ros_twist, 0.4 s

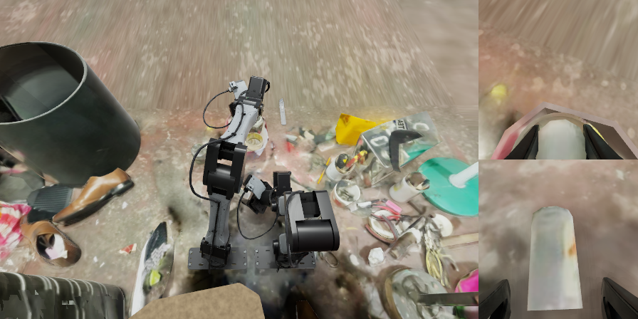R 228 4 18, 38 66 -65, 87 -50 -1, 64. L 536 39 164, 64 30 -71, 42 -91 0, 29. Camera -123 26 923, 49 1 -87, -1 -100 -2

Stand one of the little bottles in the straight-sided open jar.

right_twist: {linear: {x: 0.000, y: 0.000, z: 0.000}, angular: {x: 0.00, y: 0.00, z: 0.00}}
right_gripper: {position: 0.017}
left_twist: {linear: {x: -0.001, y: -0.001, z: 0.000}, angular: {x: 0.00, y: -0.01, z: -0.02}}
left_gripper: {position: 0.044}
